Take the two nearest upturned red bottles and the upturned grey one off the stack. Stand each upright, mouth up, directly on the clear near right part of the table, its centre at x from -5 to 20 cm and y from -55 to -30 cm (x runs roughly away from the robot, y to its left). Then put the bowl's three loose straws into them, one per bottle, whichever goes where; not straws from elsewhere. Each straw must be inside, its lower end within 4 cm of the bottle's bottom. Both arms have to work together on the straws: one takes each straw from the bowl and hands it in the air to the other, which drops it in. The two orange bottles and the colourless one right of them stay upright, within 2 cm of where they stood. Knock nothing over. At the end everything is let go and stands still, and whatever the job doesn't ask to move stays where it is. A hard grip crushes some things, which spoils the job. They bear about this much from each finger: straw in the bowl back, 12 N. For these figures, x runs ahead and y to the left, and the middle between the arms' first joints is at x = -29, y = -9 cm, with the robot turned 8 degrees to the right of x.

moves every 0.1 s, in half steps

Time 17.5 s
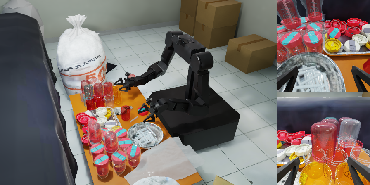C534 R456777680411501455455499589089e544774762 L503776584413539468466502594099e616785613

R493494495
R493492495
R493492495
R492492497
R494496500
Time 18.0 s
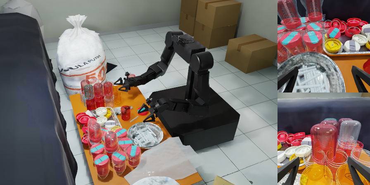C534 R456776679410500456456500590089e544775761 L503776584413539468466502594099e616785613

hold
hold
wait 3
R476500489
R455500478
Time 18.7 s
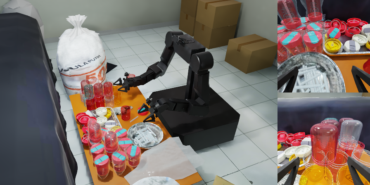C534 R453776678411500455455500589089e542775760 L503776584413539468466502594099e616785613

R440496472
R441500475
R448508479
R453510483
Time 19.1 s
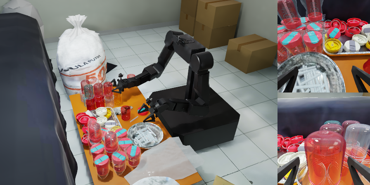C534 R442776672411499455455500589089e534774752 L503776584413539468466502594099e616785613

R468508489
R480506495
R492506499501500498471
R497504501500500500471
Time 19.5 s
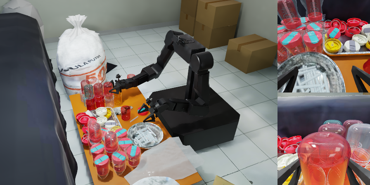C534 R439776671410500455455500590073e531774750 L503776584413539468466502594099e616785613

R499498502500500500483
R500500500500500500492
R500498500500500500492
R500500500500500500492
R500486500
R500474500
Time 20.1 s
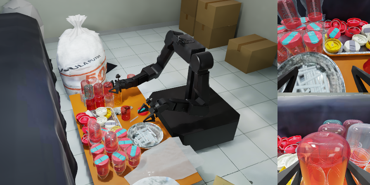C534 R438776671410501456456500590069e531774750 L503776584413539468466502594099e616785613

R500444500
R502414501
R501424498497498508490
R499454502499498510490
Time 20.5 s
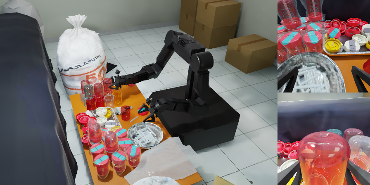C534 R439766669411501455455503589069e530773749 L503776584413539468466502594099e616785613

R499490508
R501498509
R501498509
R501498509
